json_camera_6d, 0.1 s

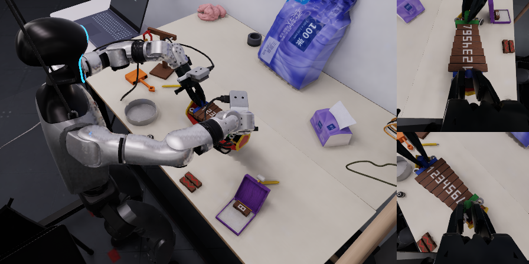R 109 -23 991, -3 0 100, 100 -1 3, 13. L 10 -95 1052, 48 84 25, -68 54 -49, 14. Camera 851, 0 -66 -75
{"right": {"position": [0.109, -0.023, 0.991], "rotation": [-0.013, -1.000, 0.002, 1.000, -0.013, 0.025], "gripper": 0.013}, "left": {"position": [0.010, -0.095, 1.052], "rotation": [0.547, -0.069, -0.834, -0.684, 0.538, -0.493], "gripper": 0.014}}

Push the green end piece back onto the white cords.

{"right": {"position": [0.110, -0.016, 0.998], "rotation": [-0.008, -1.000, 0.004, 1.000, -0.008, 0.017], "gripper": 0.000}, "left": {"position": [0.011, -0.087, 1.059], "rotation": [0.549, -0.067, -0.833, -0.683, 0.538, -0.493], "gripper": 0.000}}
